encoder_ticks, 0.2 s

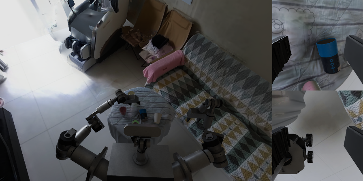R joints 147 -63 -57 -106 19 148 -1, 348 -441 175, 1 2 -100, 0 -100 -2, 72. L joints 7 88 -58 -71 -38 87 -61, 501 45 148, 21 -40 -89, -7 -92 40, 72. Camera -170 28 1333, 56 1 -83, 3 -100 2
3723,1336,1398,842,2263,3735,2034,72,2131,3047,1391,1235,1619,3037,1360,72

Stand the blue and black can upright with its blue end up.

3723,1336,1398,842,2263,3735,2034,71,2019,3112,1351,1443,1522,3087,1312,72
